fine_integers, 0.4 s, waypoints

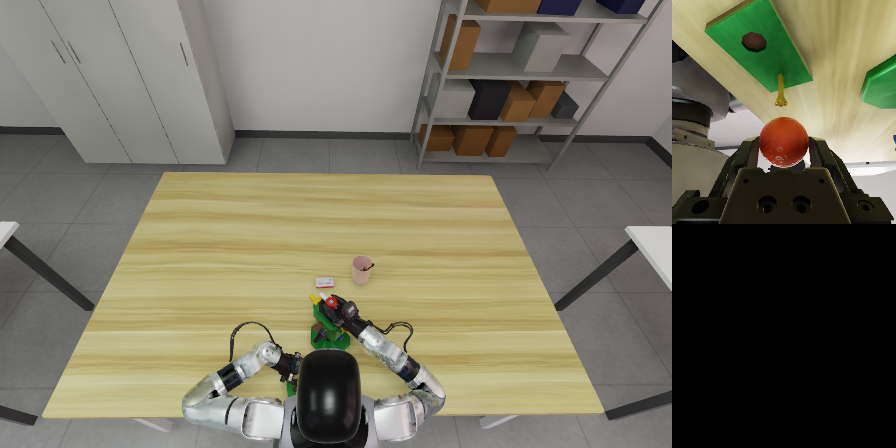R 313 2 247, 70 71 0, -71 70 1, 34. L 149 63 88, -17 -68 -71, 97 -25 1, 42. Camera -130 5 1116, 65 -2 -76, 0 -100 3
31287,221,24687,-6071,14886,6272,3357,14901,6314,8813,20066,15453,-8134,4187

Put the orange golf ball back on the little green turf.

31287,222,24687,-6058,14882,6263,0,14815,6519,7586,20046,15482,-8242,0
